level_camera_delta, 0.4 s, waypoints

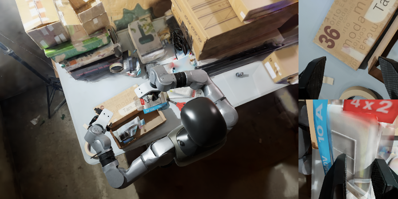R 14 886 252, -12 95 -30, -49 20 85, 22. L -209 935 159, 4 86 50, 86 23 -46, 60. Camera 1072, 0 96 27, 100 0 0

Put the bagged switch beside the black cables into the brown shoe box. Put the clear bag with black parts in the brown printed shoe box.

R460515445485503501478 L440556504508452478444
